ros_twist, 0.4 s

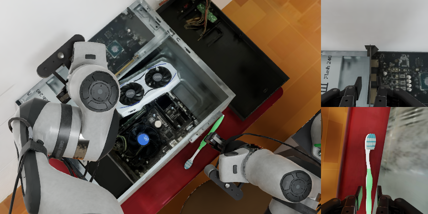R 218 -66 43, 53 5 -85, 83 17 53, 29. L 554 97 209, 43 0 -90, 2 -100 1, 30. Camera 209 137 1250, 15 -13 -98, -67 -74 0

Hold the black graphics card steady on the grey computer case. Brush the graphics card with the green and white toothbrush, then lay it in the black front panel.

right_twist: {linear: {x: 0.015, y: 0.002, z: -0.021}, angular: {x: 0.00, y: 0.01, z: 0.00}}
right_gripper: {position: 0.030}
left_twist: {linear: {x: 0.000, y: 0.000, z: -0.001}, angular: {x: 0.00, y: 0.01, z: 0.00}}
left_gripper: {position: 0.030}
